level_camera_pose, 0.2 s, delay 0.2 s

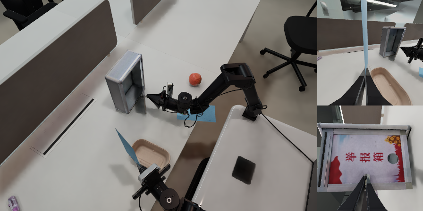R -45 820 568, -91 1 41, 2 100 0, 5. L -73 774 216, -66 7 75, 75 -1 66, 2. Camera 956, 0 85 53, 100 0 0
R489705392409501541502600500005 L482694304434507575575499566002

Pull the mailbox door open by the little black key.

R498705397400501508501600500000 L485696321438507578578499562000
